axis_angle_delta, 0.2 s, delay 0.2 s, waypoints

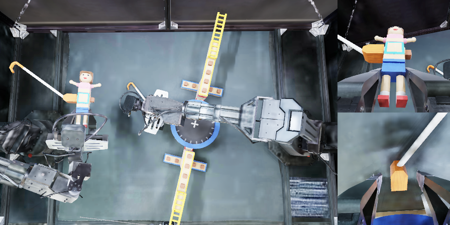R 81 30 18, -3 -6 -100, 95 -30 -1, 49. L 71 244 222, 89 10 -44, 0 -97 -24, 30. Camera 0 -7 853, 11 1 -99, 0 -100 -1

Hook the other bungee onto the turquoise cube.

right position: -0.1 0.0 0.0; rotation: -1.00 0.00 -0.02 0.5; gripper: 0.0
left position: 0.1 0.1 0.0; rotation: -0.82 0.45 -0.35 0.2; gripper: 0.0
